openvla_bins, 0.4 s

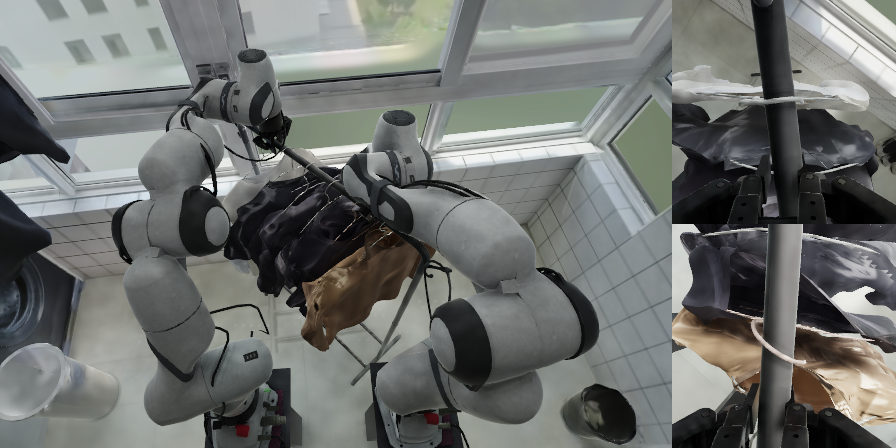R 103 -21 1085, -7 57 82, 64 -61 48, 24. L -187 -243 1233, 4 45 89, 72 -63 29, 25. Camera 2300, 0 -51 -86

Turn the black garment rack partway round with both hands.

129 127 128 128 129 128 1 128 128 128 128 128 128 0
